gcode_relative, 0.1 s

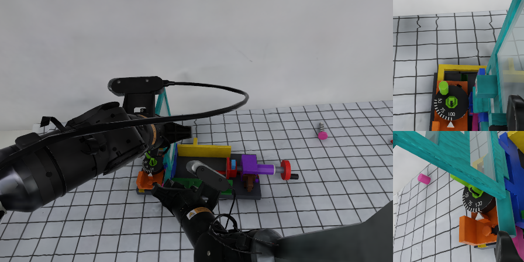R 308 105 98, 78 41 -47, -5 -71 -70, 22. L 359 121 228, 71 -8 -70, -7 -100 4, 7. Camera 24 39 577, 69 2 -72, -1 -100 -4

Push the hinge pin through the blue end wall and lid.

T1 G91 G1 X0.1 Y-0.1 Z-0.4 A0.0 B0.0 C0.0 S22.5
T2 G91 G1 X0.0 Y0.0 Z0.0 A0.0 B0.0 C0.0 S0.0
